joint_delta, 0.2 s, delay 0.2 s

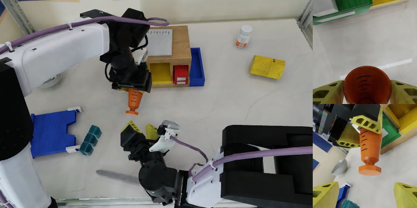R joints 79 122 43 71 60 53, 225 83 97, 94 33 -7, 19 -68 -71, 58. L joints -30 110 91 -61 2 -17, 343 96 107, 12 -11 -99, -21 -97 8, 46. Camera -41 14 619, 54 4 -84, -1 -100 -5

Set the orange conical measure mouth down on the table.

R500500500500500500501 L507473500500537487455
